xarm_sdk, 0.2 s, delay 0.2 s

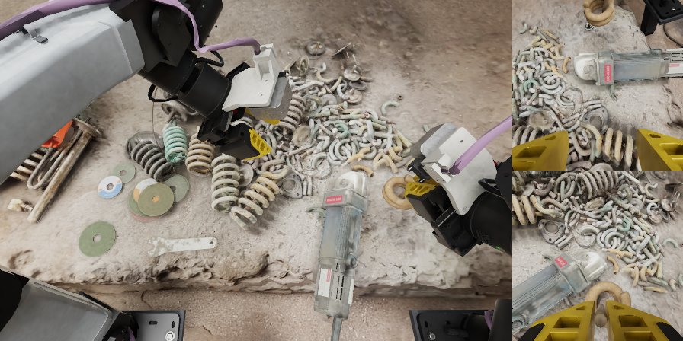R 187 -140 241, 66 24 -71, 61 -73 32, 7. L 273 59 236, -14 -74 -66, -96 26 -9, 46. Camera 40 77 582, 45 0 -89, 0 -100 0
right.set_servo_cartesian([187.4, -140.2, 241.3, 156.0, -38.8, 55.6])
right.set_gripper_position(63)
left.set_servo_cartesian([273.5, 59.4, 236.4, -172.5, -48.3, -110.9])
left.set_gripper_position(416)

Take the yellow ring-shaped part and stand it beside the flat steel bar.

right.set_servo_cartesian([198.2, -66.2, 263.8, 156.3, -44.7, 67.6])
right.set_gripper_position(0)
left.set_servo_cartesian([252.3, 18.7, 227.3, -159.5, -54.5, -135.1])
left.set_gripper_position(412)
